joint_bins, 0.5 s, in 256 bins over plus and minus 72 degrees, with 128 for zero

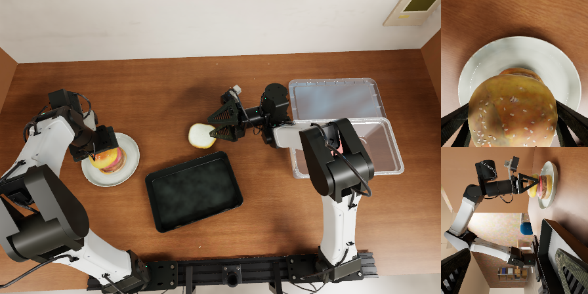R joints 16 130 69 58 -86 87, 381 36 150, -21 98 1, -1 0 -100, 91. L joints 19 110 78 -49 -2 -1, 364 383 69, 14 8 -99, 35 -94 -3, 80. Camera 67 26 789, 37 -1 -93, -5 -100 -1

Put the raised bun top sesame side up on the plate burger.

128 128 128 128 128 128 254 128 128 128 128 128 128 255
